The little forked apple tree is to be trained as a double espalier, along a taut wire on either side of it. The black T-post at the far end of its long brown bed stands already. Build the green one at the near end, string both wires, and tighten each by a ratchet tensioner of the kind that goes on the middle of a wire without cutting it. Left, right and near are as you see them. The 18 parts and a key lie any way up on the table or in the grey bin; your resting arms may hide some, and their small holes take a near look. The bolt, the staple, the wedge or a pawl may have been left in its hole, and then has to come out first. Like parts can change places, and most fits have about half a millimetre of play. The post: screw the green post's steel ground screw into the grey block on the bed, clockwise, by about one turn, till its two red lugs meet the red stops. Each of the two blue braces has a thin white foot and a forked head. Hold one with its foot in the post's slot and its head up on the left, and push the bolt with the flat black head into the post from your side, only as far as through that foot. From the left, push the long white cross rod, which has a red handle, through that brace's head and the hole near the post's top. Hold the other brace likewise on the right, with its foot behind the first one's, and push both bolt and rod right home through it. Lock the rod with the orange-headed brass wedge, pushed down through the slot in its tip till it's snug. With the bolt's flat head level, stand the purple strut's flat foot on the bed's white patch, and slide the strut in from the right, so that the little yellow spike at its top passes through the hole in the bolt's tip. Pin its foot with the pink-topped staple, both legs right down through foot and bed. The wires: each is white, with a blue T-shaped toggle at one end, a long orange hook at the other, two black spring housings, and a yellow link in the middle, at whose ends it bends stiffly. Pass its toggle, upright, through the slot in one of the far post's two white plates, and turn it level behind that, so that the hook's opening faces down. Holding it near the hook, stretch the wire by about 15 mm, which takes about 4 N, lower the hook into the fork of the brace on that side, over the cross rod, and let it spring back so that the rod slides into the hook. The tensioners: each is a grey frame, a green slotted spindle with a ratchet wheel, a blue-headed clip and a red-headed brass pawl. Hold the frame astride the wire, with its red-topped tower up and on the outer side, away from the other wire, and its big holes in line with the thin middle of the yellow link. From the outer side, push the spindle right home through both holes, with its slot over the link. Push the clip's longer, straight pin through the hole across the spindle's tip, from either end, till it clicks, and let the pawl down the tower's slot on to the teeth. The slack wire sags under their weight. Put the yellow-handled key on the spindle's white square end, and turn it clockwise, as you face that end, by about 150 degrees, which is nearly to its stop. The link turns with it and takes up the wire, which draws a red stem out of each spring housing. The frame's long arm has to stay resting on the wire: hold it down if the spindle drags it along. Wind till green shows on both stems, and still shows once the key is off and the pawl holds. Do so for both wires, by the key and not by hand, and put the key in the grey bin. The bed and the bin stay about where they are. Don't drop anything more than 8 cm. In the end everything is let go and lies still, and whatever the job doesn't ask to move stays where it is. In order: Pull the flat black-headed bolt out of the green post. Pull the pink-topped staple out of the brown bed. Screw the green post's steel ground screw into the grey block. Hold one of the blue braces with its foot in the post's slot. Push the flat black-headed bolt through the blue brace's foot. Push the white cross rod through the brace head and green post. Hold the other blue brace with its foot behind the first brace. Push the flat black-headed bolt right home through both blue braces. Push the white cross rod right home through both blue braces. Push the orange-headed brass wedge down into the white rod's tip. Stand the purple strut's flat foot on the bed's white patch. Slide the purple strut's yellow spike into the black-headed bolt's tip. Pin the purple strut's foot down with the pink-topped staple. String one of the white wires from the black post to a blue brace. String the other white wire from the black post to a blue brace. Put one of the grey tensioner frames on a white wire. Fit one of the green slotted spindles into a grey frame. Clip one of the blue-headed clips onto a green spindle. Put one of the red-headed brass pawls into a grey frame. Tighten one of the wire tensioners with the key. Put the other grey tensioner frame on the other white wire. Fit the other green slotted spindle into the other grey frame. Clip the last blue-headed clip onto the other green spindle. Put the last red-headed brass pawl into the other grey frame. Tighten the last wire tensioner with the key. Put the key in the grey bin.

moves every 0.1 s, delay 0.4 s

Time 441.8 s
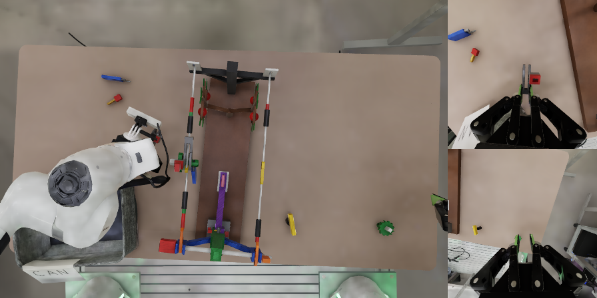C588 R607652225496599517597499524031e606586094 L445698254508598516588500453017e398577150

R500495500500500501494 L500486500499499500490
R501491499500500500494 L500472500499498500490
R499495494498497499494 L500460501499498500490
R497503489496495497500 L499463500499498500490
R496507489496495496500 L500468500498498501490
R496509490495494495500 L500467500498498501490
R496513490494492495500 L501464501499497501490
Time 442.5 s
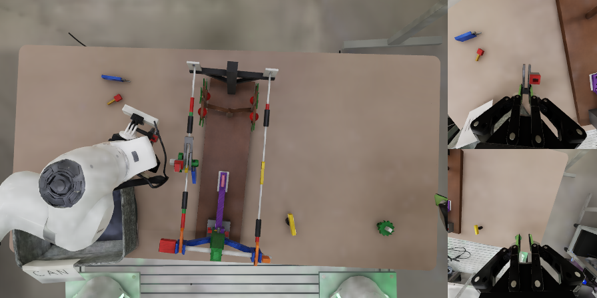C588 R606651223496599515596500527025e606586094 L445686254508599515590500456017e395576146

R495516491493492494500 L499464501499497500490
R497510496496495496500 L499479500
R498509495495495496500 L500479500
R498511492494494496500 L502474500499498500490
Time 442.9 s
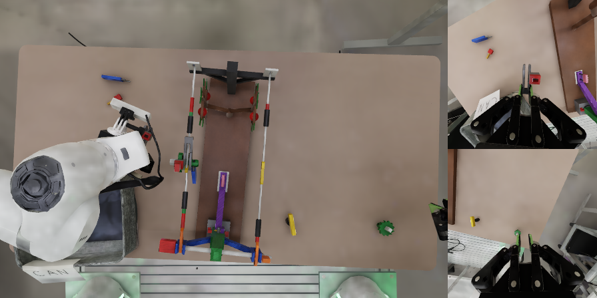C588 R605654219501600508593497536025e606586094 L445674254507599514591499459017e392576142

R496516491493492494500 L501462500498497500490
R496510497496495496500 L500474500
R498509495496495497500 L501479501
R498511493495493496500 L502476501499498500490
